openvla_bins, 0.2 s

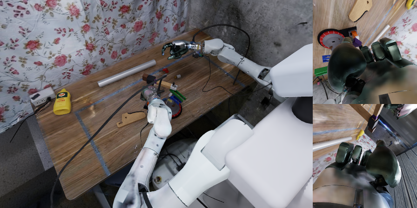R 55 -267 1059, -74 55 -38, 67 58 -46, 35, tips 41 -134 244, 42 -180 244, 37 -138 147, 59 -137 142, 72 -143 123. L -20 -14 1023, -18 42 89, -32 -88 35, 27, tips -32 153 230, -31 192 229, -9 153 138, 12 156 132, 27 165 118. Camera 1002, 0 -59 -81

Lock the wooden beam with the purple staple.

128 128 128 128 128 128 97 128 128 128 128 128 128 128 128 128 128 128 128 128 128 128 130 106 114 119 109 169 0 128 128 128 128 128 128 128 128 128 128 128 128 128 128 128
